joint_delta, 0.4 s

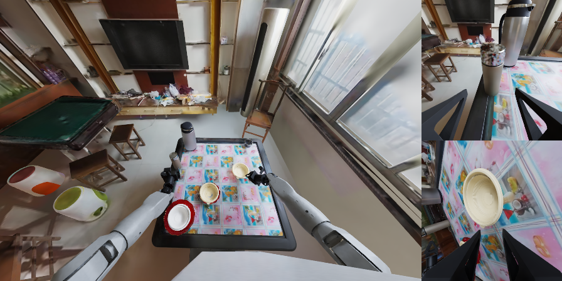R joints -10 -31 31 65 -99 -32 -14, 562 -245 90, 43 44 -79, -44 -66 -61, 41. L joints 8 38 -44 -66 50 -24 -19, 602 364 152, 96 8 -26, 8 -100 1, 90. Torso joints -65. Base. Camera 156 60 1010, 66 0 -75, 0 -100 0

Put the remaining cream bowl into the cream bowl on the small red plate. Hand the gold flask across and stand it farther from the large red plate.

R487497500477502493517501 B500500500
